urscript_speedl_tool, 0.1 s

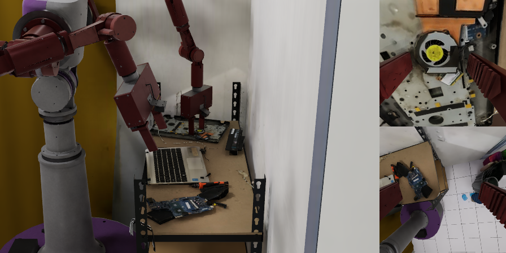R -81 538 1282, 35 93 10, -18 17 -97, 92. L 27 842 2073, -1 100 0, -54 0 -84, 66. Camera 866, 0 37 93, 100 0 0

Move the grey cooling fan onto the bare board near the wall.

speedl(in_tool([0.000, 0.000, 0.000, 0.00, 0.00, 0.00]), a=5) # right
rq_move(0) # right
speedl(in_tool([0.007, -0.006, 0.000, 0.00, 0.01, 0.07]), a=5) # left
rq_move(184) # left
